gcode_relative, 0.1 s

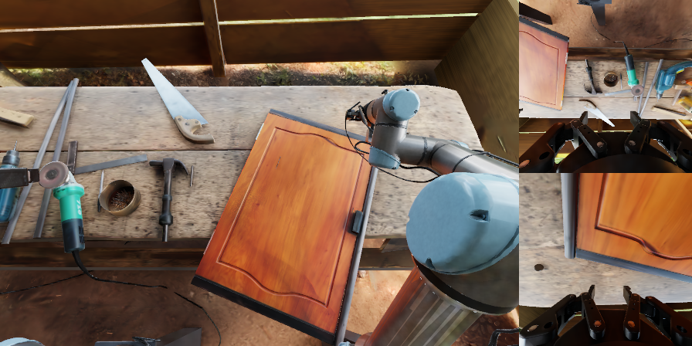R 750 -362 81, 53 -7 -84, 13 99 0, 62. L 371 419 423, 49 -2 -87, 0 100 -2, 88. Camera 178 -1 814, 44 0 -90, -1 -100 0

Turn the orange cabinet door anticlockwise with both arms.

T1 G91 G1 X-23.5 Y-17.4 Z-2.2 A0.1 B0.3 C-2.3 S62.1
